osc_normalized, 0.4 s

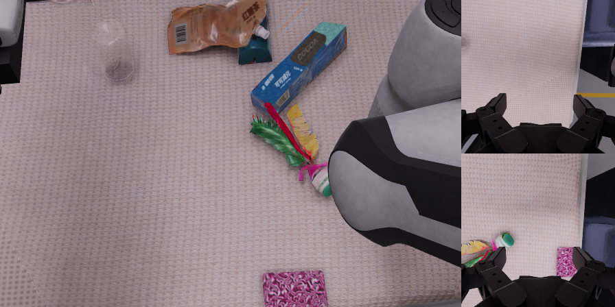R 289 -174 160, 0 0 -100, -100 5 0, 85. L 334 255 322, 2 0 -100, -100 1 -2, 85. Camera 5 44 815, 48 -6 -87, -11 -99 0

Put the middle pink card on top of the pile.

[0.050, -0.094, 0.034, 0.000, 0.000, 0.000, -1.00, 0.000, 0.000, 0.000, 0.000, 0.000, 0.000, -1.00]
